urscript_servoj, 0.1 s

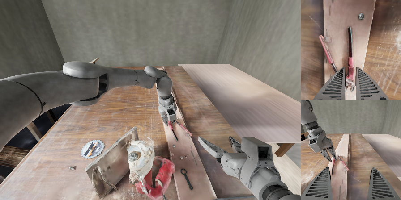R joints -142 4 8 -166 5 -25 8, 220 -247 190, 93 3 -36, 2 -100 -3, 119. L joints -14 6 103 -56 14 -24 -56, 457 -103 58, 19 -21 -96, -17 96 -24, 30. Base. Camera -116 26 604, 84 0 -54, -1 -100 0
servoj([-2.4848, 0.0742, 0.1354, -2.8935, 0.0893, -0.4284, 0.1347]) # right
rq_move(2) # right
servoj([-0.2439, 0.1084, 1.7893, -0.9745, 0.2415, -0.4230, -0.9779]) # left
rq_move(191) # left
set_base([0.000, 0.000, 0.0000])

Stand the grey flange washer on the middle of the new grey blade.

servoj([-0.2434, 0.1094, 1.7894, -0.9776, 0.2416, -0.4221, -0.9778]) # left
rq_move(188) # left
set_base([0.000, 0.000, 0.0001])
